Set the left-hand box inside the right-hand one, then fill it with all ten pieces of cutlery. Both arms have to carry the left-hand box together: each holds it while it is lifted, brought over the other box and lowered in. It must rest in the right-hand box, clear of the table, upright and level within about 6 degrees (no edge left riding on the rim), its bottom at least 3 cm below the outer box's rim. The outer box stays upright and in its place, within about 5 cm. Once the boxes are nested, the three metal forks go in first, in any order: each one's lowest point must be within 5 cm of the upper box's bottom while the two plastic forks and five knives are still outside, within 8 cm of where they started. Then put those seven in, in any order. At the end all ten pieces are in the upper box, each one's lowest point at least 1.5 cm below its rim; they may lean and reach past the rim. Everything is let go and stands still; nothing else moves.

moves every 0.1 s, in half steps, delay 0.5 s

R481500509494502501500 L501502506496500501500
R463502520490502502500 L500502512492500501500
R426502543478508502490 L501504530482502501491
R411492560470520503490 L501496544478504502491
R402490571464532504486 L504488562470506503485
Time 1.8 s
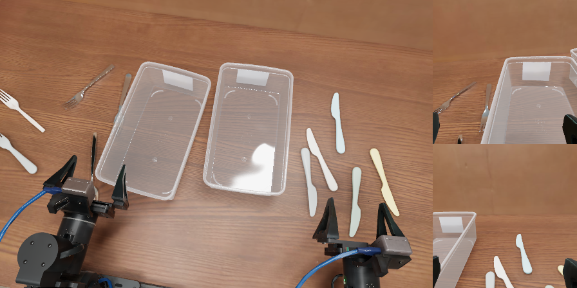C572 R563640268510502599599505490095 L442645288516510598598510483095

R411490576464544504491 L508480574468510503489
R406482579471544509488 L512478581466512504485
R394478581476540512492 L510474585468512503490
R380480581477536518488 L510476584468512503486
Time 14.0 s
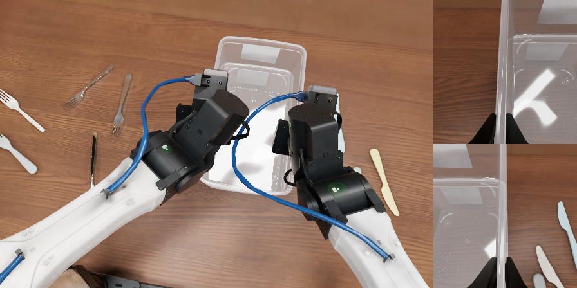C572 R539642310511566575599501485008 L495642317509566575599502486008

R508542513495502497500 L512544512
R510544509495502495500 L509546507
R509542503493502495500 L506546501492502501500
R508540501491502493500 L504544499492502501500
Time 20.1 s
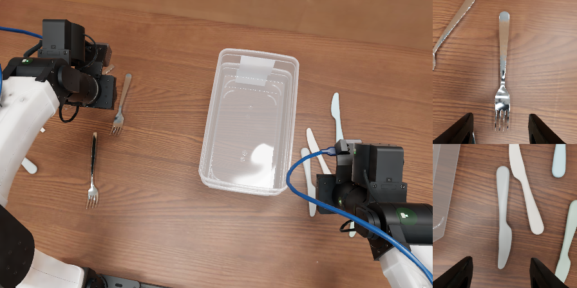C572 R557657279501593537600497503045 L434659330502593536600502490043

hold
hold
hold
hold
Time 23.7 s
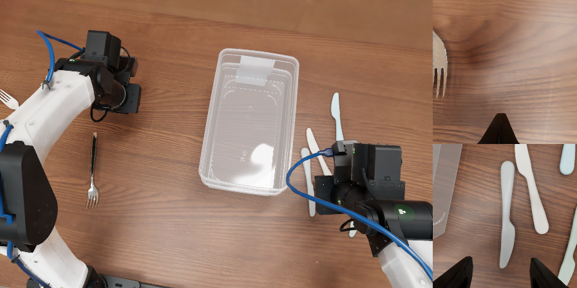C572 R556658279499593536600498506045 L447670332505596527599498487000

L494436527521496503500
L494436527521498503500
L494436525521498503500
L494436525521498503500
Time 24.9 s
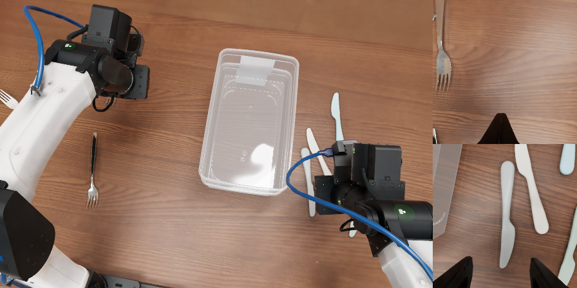C572 R556658279499593536600498506045 L452655334503593536600500490000

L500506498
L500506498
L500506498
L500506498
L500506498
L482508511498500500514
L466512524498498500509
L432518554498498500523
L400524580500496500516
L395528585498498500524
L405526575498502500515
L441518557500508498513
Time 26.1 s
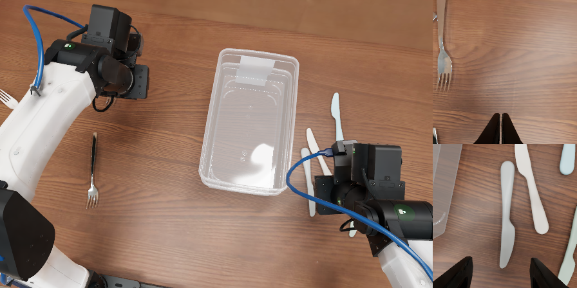C572 R556658279499593536600498506045 L451655334502593536600501492011

L464514540502510498506
L486510525500510498500
L498508514500508498500
L502508510499506496500
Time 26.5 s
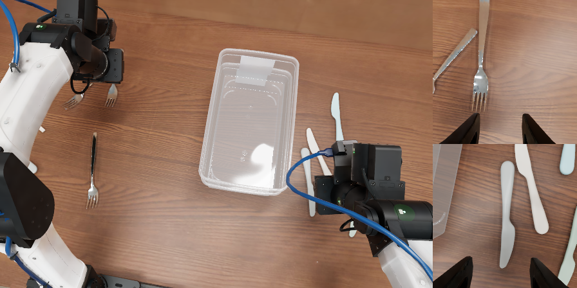C572 R556658279499593536600498506045 L433658346498593535600502499040

L501510508499506496500
L501510508499506496500
L499510508
L499508506
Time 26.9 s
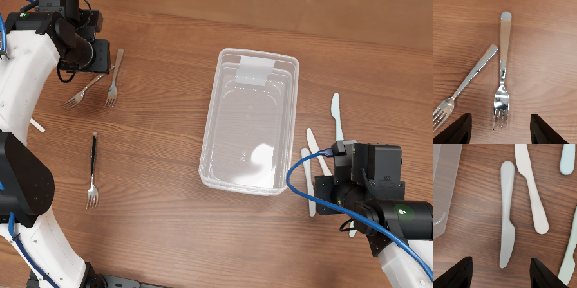C572 R556658279499593536600498506045 L428659351499593536600502498046

L498506502
L500502502
hold
hold
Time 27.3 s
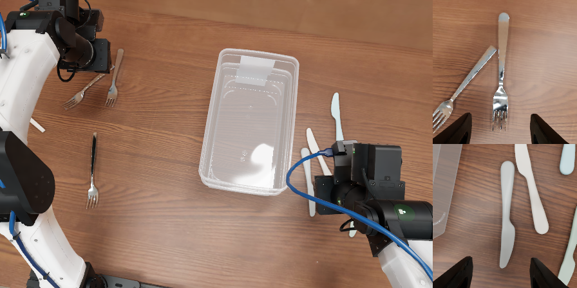C572 R556658279499593536600498506045 L429659351500593536600501496046

hold
L501520504
L499540506
L502586512498500500491
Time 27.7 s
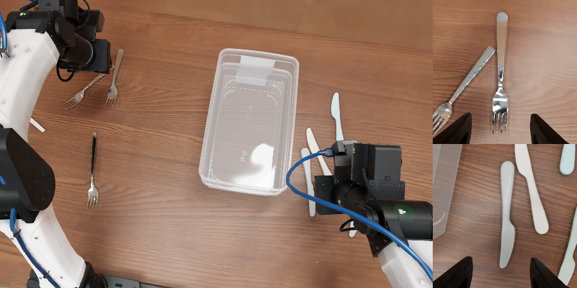C572 R556658279499593536600498506045 L429660352502593536600500495046

L503632506492500501491
L504650499488500500494
L505642495486500500500
L505598495490500502500
L505564495
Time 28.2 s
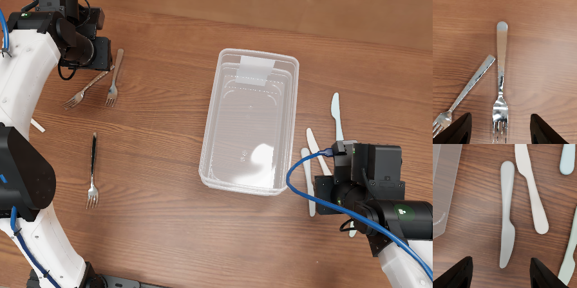C572 R556658279499593536600498506045 L428662356501591541600501495042

L502538489
L502526488
L503522483
L503522483
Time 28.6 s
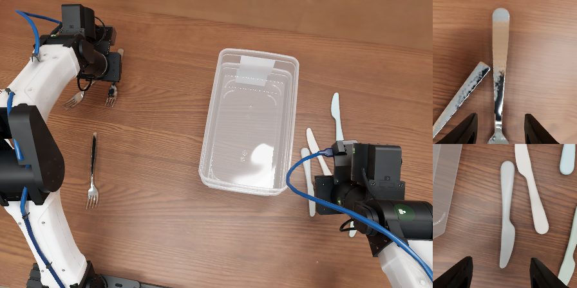C572 R556658279499593536600498506045 L428683358502593537600500495037

L501522484
L501522484
L502516488496500501463
L499510492498500500463
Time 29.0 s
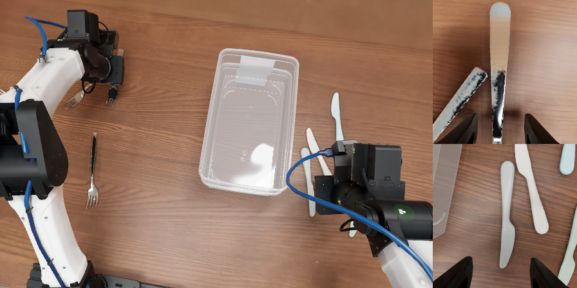C572 R556658279499593536600498506045 L428685359502593538600500495037

L499504496498500500487
L499504496498500500493
L500504498500500500493
L499504496498500500493
L499488496
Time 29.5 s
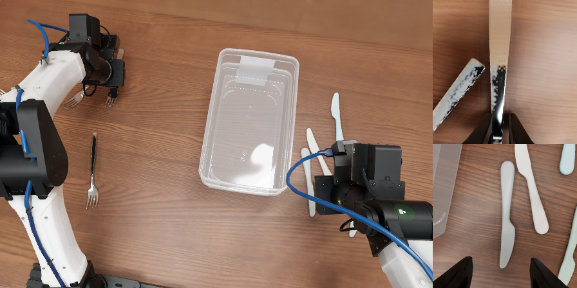C572 R556658279499593536600498506045 L428687357502593536600500495008

L501472496
L512432490
L524394484
L551366475508500501493
L575344477516500501493
L580344481522498500493
L571366474518496499493
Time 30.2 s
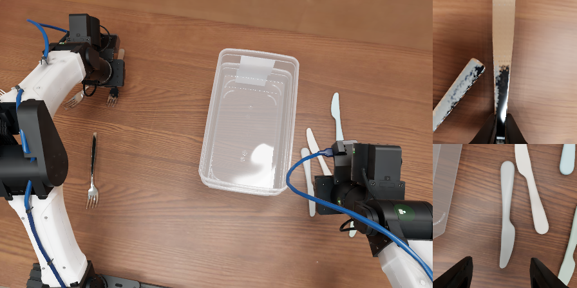C572 R556658279499593536600498506045 L428687356502594533600500495008

L541404479512494498493
L523432482508492499493
L511446492508492499493
L506448499510494500493
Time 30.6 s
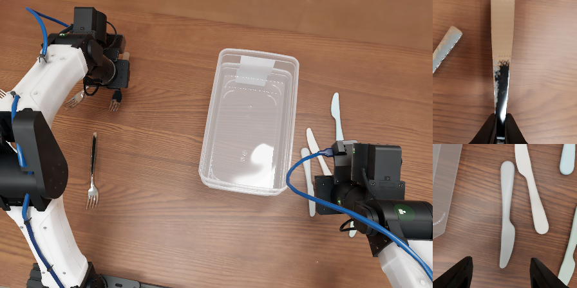C572 R556658279499593536600498506045 L438673349502595531600501492008

L505446503512496500493
L505446503512498500493
L505446503512498498493
L507446503512498498493
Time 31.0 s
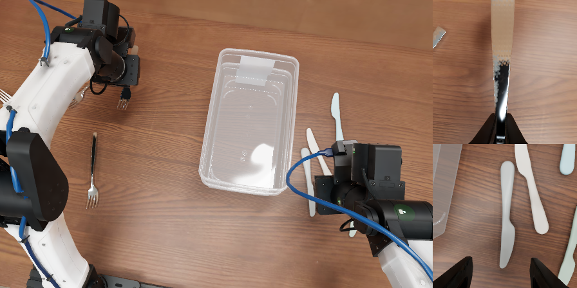C572 R556658279499593536600498506045 L444667345502595531600500493008

L505452503510498498493
L505470503508498499493
L503488504
L501496504
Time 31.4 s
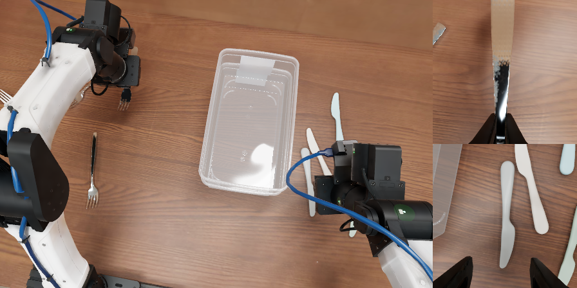C572 R556658279499593536600498506045 L444666345501595531600501494008

L499498504
L501498504
hold
hold
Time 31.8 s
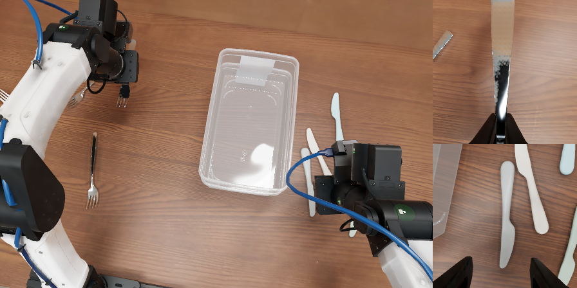C572 R556658279499593536600498506045 L444661345502594535600500495008

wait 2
L515488493500502502493
L532478485503502506493
L571452464504504510493
L598428443506504513493
L616416432507504515493
L617410434511500516493
L614414440513496518493
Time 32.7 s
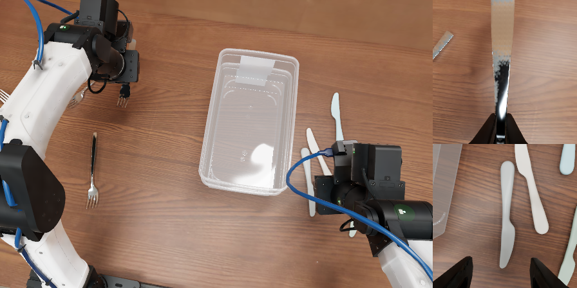C572 R556658279499593536600498506045 L446660345501593536600501494008

L610420443515494518493
L614436442515494518493
L618458444513492518493
L615500448510492521493
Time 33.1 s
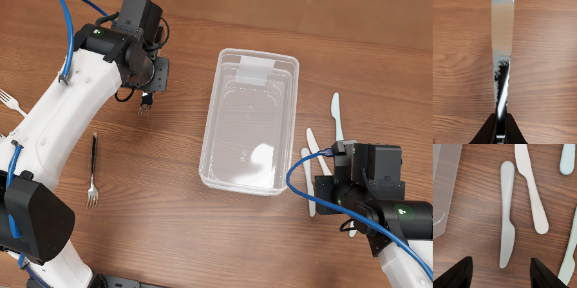C572 R556658279499593536600498506045 L467648333497593537599509486008

L612538453508492523493
L580578468508492523493
L552602483510492521493
L512632500504490522493
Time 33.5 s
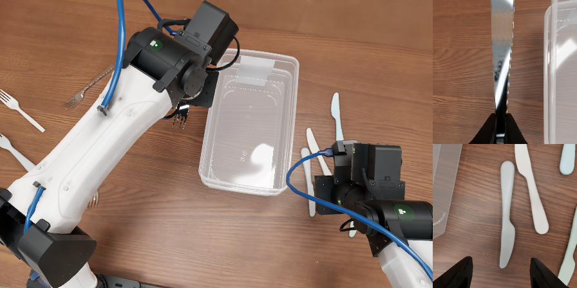C572 R556658279499593536600498506045 L489633320492589544597518483008

L484662503494490527493
L468666505486490525493
L464662502479492522493
L467628499481492517493
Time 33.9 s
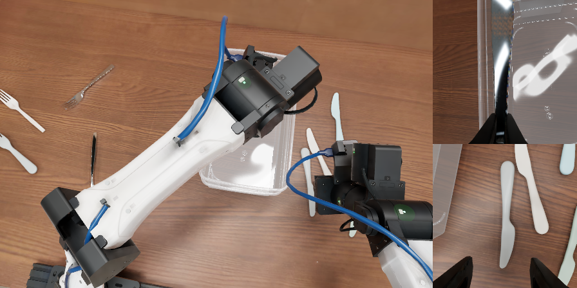C572 R556658279499593536600498506045 L508638312488586550595524482008

L469600499482494515493
L475572498486494511493
L479556497488496510493
L479550495489496510493
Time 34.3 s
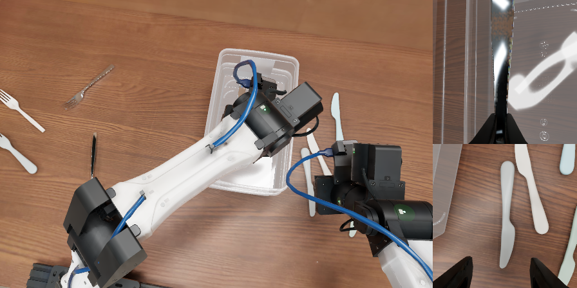C572 R556658279499593536600498506045 L508658312481586548594530485008

L479548497489496510493
L479548497489496510493
L479548497489496510493
L483542497491498510493
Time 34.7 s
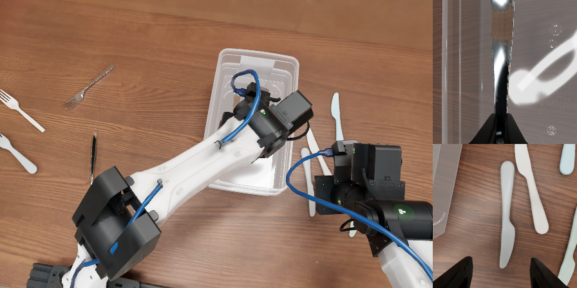C572 R556658279499593536600498506045 L507664312478587545594531485008

L489526496495500505493
L496508499
hold
L502496502
L502496502
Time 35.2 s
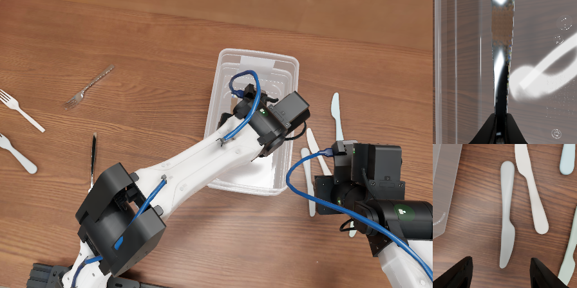C572 R556658279499593536600498506045 L505669312474587541593534486008

L502496502
L502496500
L500496500
hold
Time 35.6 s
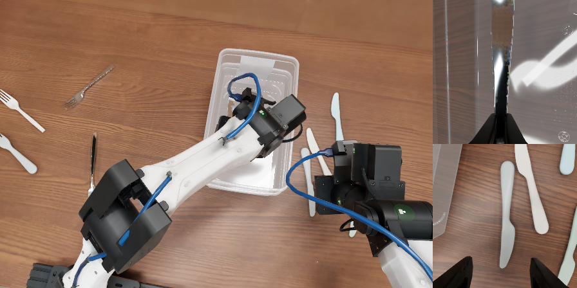C572 R556658279499593536600498506045 L504671312474588541593535485008

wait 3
L500494500500500500525
L500492500500500500525
L504474501500500500518
L506456501
L517410503
L525374506505500491500
L526354510505496481500
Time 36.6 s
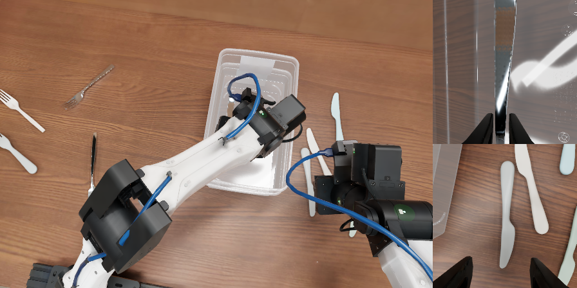C572 R556658279499593536600498506045 L504671312474588540593535485031

L519358507504494473500
L495390497501494467500
L470420493497492468500
L425450476495492468505
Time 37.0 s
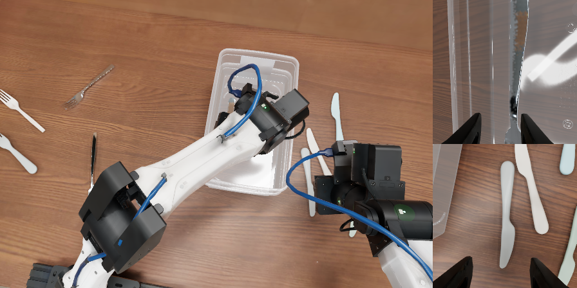C572 R556658279499593536600498506045 L503659311472588539592536485031

L396462463496494466505
L372480449494496466505
L367496445493498469500
L369520445492498479500
